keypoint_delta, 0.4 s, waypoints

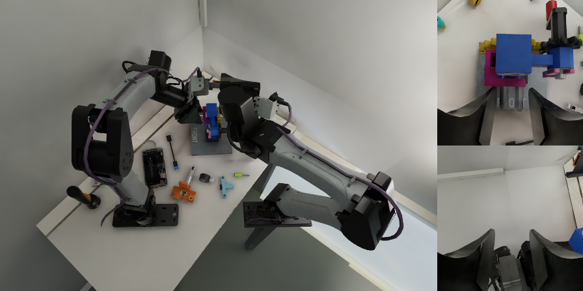R 25 562 491, 4 23 97, 0 97 -23, 43. L -53 699 480, 82 58 3, 5 -3 -100, 40. Camera 837, 1 88 47, 100 -1 0

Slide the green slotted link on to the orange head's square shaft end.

R500500500500500500500500500 L499496500502499497502497506
